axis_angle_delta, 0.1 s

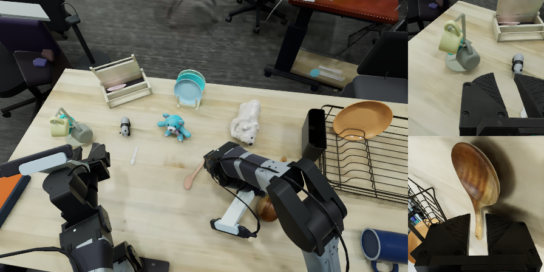R 283 -126 24, 16 -72 -68, 19 70 -69, 21. L 268 414 187, 85 45 -27, 47 -88 0, 29. Camera 11 49 758, 51 8 -86, 15 -99 0

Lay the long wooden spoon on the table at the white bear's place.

right position: -0.7 -1.7 0.4; rotation: -0.85 0.44 0.30 6.5; gripper: 2.1
left position: 0.0 0.0 0.0; gripper: 3.0
